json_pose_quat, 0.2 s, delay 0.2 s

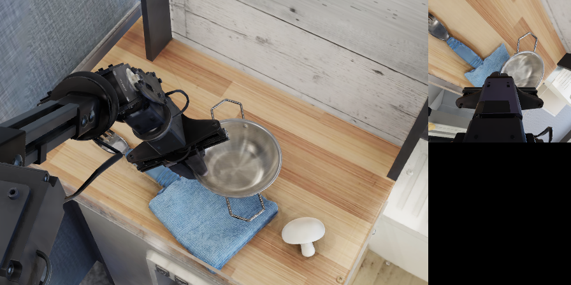R 263 39 67, 24 -28 -93, 63 -68 37, 6. Camera 14 -140 616, 44 27 -86, 53 -85 0
{"arm": {"position": [0.263, 0.039, 0.067], "rotation": [0.177, 0.915, 0.359, 0.062], "gripper": 0.006}}

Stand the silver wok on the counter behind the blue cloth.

{"arm": {"position": [0.318, 0.029, 0.060], "rotation": [0.167, 0.874, 0.450, 0.081], "gripper": 0.000}}
